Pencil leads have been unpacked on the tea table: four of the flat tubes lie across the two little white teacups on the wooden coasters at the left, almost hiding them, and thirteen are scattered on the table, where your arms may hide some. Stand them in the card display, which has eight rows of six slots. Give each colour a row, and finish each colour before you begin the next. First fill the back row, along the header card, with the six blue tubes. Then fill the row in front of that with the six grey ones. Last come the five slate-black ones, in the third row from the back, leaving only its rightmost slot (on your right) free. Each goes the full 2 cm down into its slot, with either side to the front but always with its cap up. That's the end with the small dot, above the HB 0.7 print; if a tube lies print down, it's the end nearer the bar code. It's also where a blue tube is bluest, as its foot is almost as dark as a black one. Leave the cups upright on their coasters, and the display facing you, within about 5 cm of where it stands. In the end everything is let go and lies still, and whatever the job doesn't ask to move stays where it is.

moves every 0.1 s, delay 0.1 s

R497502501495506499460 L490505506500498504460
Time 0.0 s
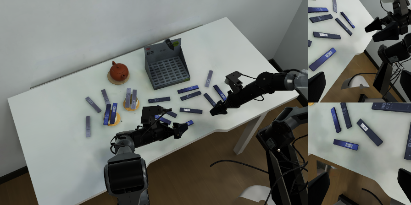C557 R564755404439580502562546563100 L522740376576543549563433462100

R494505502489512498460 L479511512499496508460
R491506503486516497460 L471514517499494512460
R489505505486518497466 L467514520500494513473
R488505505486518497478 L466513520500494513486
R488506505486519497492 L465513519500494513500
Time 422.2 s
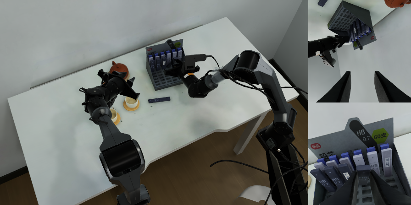C557 R524757469464528589593522530017 L479718416540550577418483554031

R500504499
R501504498499499498490
R502504497
R503505496
R503504494
R505504496
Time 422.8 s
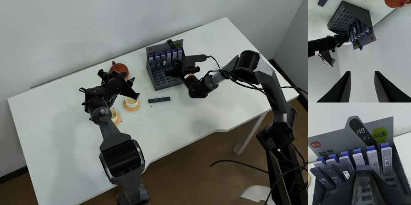C557 R524757468464528589593521531017 L479718416540550577418483554031

R506505498499500498490
R507505501
R507505503498501498490
R508509502497501496490
R508512502496501494490
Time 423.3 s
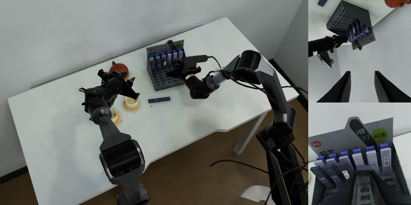C557 R526757467464528589593520531017 L479718416540550577418483554031

R506511502495500493490
R504511502494500492490
R502511503492500492490
R500511503492500493490
R500511503491499493490
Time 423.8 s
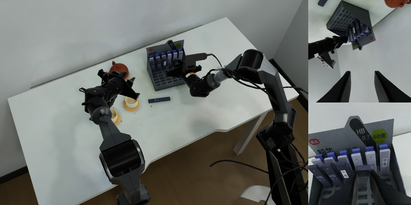C557 R526756467465533588594515531017 L479718416540550577418483554031

R500511503491499494490
R499508504493499495490
R499504505494500497490
R500505504495500498490
R500506503496500499490
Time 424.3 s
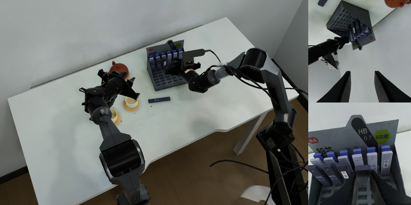C557 R525756468466539586594512532017 L479718416540550577418483554031

R501506503497500499490
R501506502497500499490
R501506502497500499490
R501506502
R501506502
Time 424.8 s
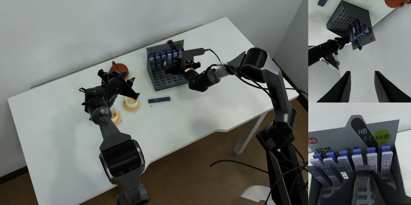C557 R525756469466541585594512532017 L479718416540550577418483554031

R501506501
R500505499
R500505499
R501505499
R501505499
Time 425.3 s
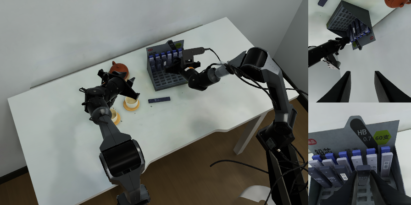C557 R525756470466541585594513531017 L479718416540550577418483554031

R500504499
R500504499
R500504499
R500504499
R500504499
R501504499
R500503499
R500503499
R500503499
R501502499
R501502499
R500502499
R501502500
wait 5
R500497500
R500493500
R500490500
R500486500
R500483500
R500481500
R498481498505502506490
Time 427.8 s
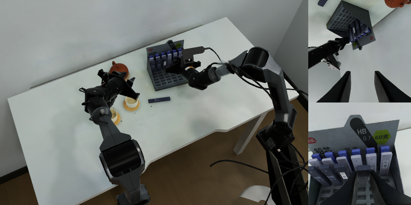C557 R525756469467544584594511531017 L479718416540550577418483554031

R496481496510503511490
R497483496512504512490
R497485496513503512490
R496486496512501511490
R495487497509500508490
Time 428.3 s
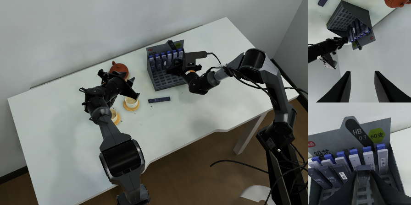C557 R526756468468535588594519527017 L479718416540550577418483554031

R494488498507500506490
R494487499505499503490
R494486499504499503490
R494487499504499502490
R494487499504499502490
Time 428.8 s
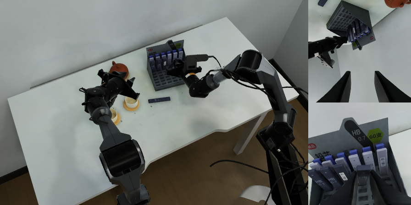C557 R527756468467531589594521527017 L479718416540550577418483554031

R494486499504499502490
R495487499504499502490
R495488500503499502490
R497488501503500502490
R499489502503500502490
R500490503503501502490
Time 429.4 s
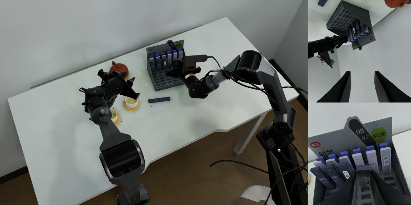C557 R525756467466530589593521529017 L479718416540550577418483554031

R500491502
R500493502
R499495501
R499496501
R500497501
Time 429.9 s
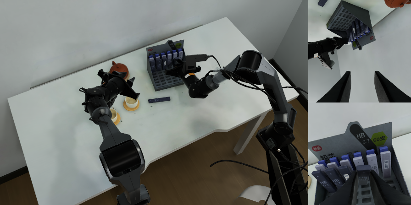C557 R525755467466528590593521529017 L479718416540550577418483554031

hold
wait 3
R499505502
R498510505499501499490
R498514504
R499519502498500497490
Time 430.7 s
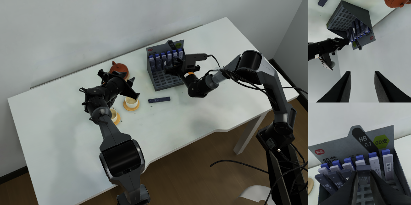C557 R524753468466527590593523529017 L479718416540550577418483554031

R501518499498500496490
R502514498498500497490
R502511497498499497490
R503509496499499497490
R503509495499499497490
R504509495498499497490
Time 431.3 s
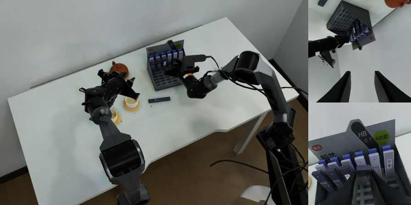C557 R524756468466528590593522529017 L479718416540550577418483554031

R505509493498499497490
R505508492498498496490
R506506494498499497490
R507506497499500497490
R508507499499500497490
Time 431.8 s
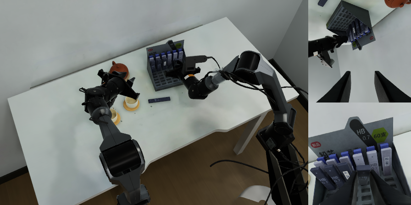C557 R525757467466529590594520529017 L479718416540550577418483554031

R508506500
R509510500497500496490
R509513499496500494490
R506512500495500493490
R504512500494499492490
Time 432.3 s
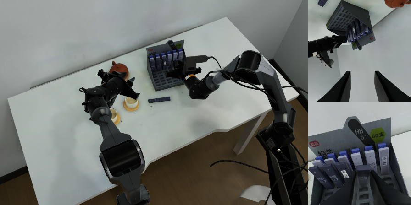C557 R526757466467530589594519529017 L479718416540550577418483554031

R502511500493499492490
R501511501492498492490
R501511501491498492490
R500511501491498493490
R500508502493499495490
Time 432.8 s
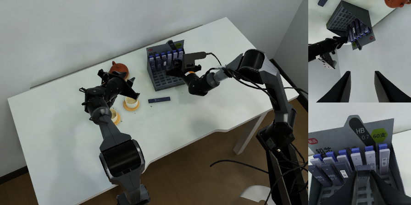C557 R526756467468537587595514529017 L479718416540550577418483554031

R500505503494499496490
R501506502495499497490
R501506501496499498490
R501506500497499499490
R501507500
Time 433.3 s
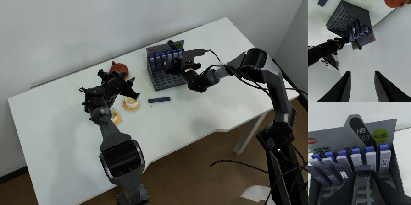C557 R525756468468541586595512529017 L479718416540550577418483554031

R501507500
R501507499
R501506499
R501506499
R501506499
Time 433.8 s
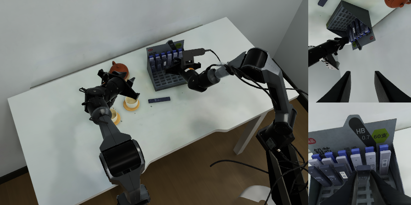C557 R525756468468542585595513529017 L479718416540550577418483554031

R501505499
R501505499
R501505499
R500505499
R500504499
R501504499
R501504499
R500504499
R500504499
R500503499
R500503499
R501503499
R501502499
R501502499
R500502499
R501502499
R501502499
R500502499
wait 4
R500498500
R500494499
R500490500
R500486500
R500483500
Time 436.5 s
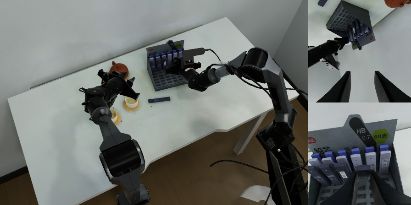C557 R526756468468543585595511530017 L479718416540550577418483554031

R500481501
R497482500505501506490
R495481499510502511490
R496483499512502514490
R495485499513502514490
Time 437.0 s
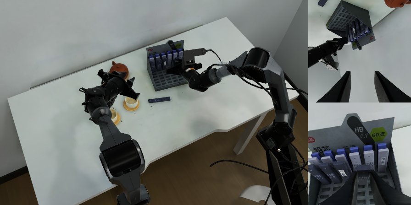C557 R526756467468542585595514528017 L479718416540550577418483554031

R495486500512502512490
R495486501509501509490
R495487501507500506490
R495487501505500504490
R495486501505499503490
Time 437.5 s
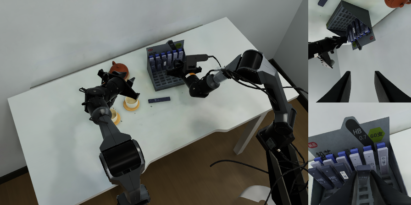C557 R526756467467532589594521527017 L479718416540550577418483554031

R495486501504499503490
R495486501504499503490
R495486502504500503490
R495486501504500503490
R496487502504500503490
R496488502503500503490
R497488502503500502490
R498489502503500502490
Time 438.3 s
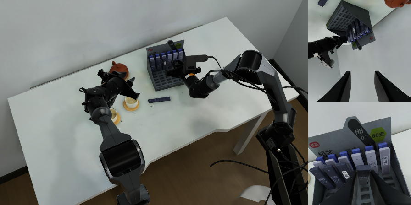C557 R526756467466531589593521528017 L479718416540550577418483554031

R499490503503500502490
R499492502
R500494502
R500496501
R500497501
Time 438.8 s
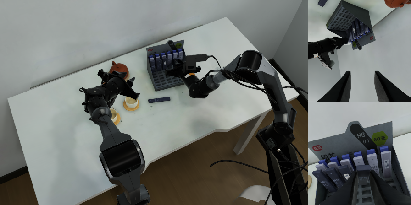C557 R525755467466528589593522529017 L479718416540550577418483554031

R500497501
R500498501
hold
hold
hold
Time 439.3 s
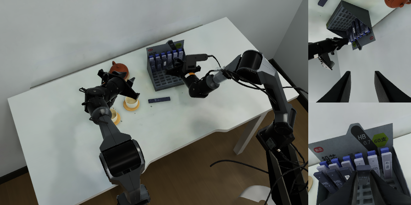C557 R525754467465528590593522529017 L479718416540550577418483554031

R500505503499501499490
R499510505
R498514504
R500520502498501496490
R501519499498500496490
R502515497498500496490
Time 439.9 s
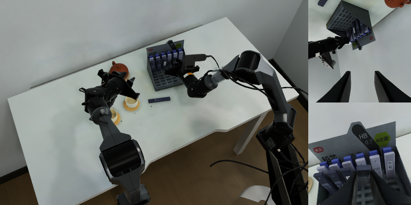C557 R524755468465528590593523529017 L479718416540550577418483554031

R503511496498500497490
R503510496498500497490
R505510495498500496490
R505510494498499496490
R506510492498499496490
R506509491498499496490
R506507494498499497490
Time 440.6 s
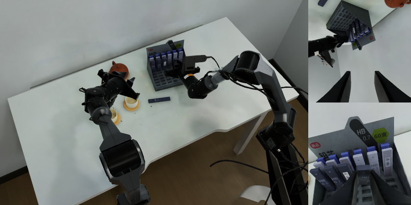C557 R525757467466529589593521529017 L479718416540550577418483554031

R508505497499500497490
R509506499499501497490
R509507501499501497490
R510510500497501496490
R510513499496501494490
